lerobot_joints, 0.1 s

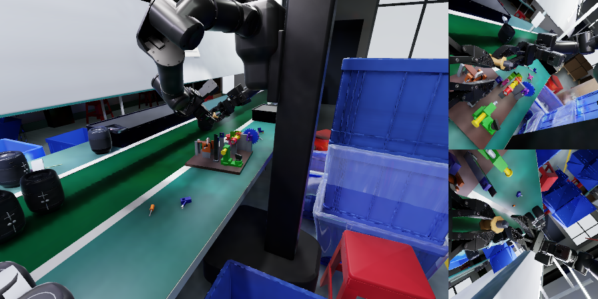R joints -11 -53 63 -107 34 -33 -3, 197 46 243, 9 98 -16, 58 8 81, 21. L joints -27 87 -78 -124 -10 -29 -13, 169 113 255, -1 -86 -51, -78 32 -53, 27. Camera -341 1039 533, 40 -83 -38, -90 -43 0
{"right_j1.pos": -11.4, "right_j2.pos": -52.9, "right_j3.pos": 63.1, "right_j4.pos": -106.6, "right_j5.pos": 33.9, "right_j6.pos": -32.7, "right_j7.pos": -2.5, "right_grip.pos": 20, "left_j1.pos": -27.0, "left_j2.pos": 86.7, "left_j3.pos": -78.0, "left_j4.pos": -123.8, "left_j5.pos": -9.6, "left_j6.pos": -29.0, "left_j7.pos": -13.3, "left_grip.pos": 25}

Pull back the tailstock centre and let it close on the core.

{"right_j1.pos": -11.4, "right_j2.pos": -52.9, "right_j3.pos": 63.1, "right_j4.pos": -106.6, "right_j5.pos": 33.9, "right_j6.pos": -32.6, "right_j7.pos": -2.5, "right_grip.pos": 0, "left_j1.pos": -20.8, "left_j2.pos": 84.2, "left_j3.pos": -83.4, "left_j4.pos": -115.3, "left_j5.pos": -3.7, "left_j6.pos": -31.2, "left_j7.pos": -8.6, "left_grip.pos": 27}
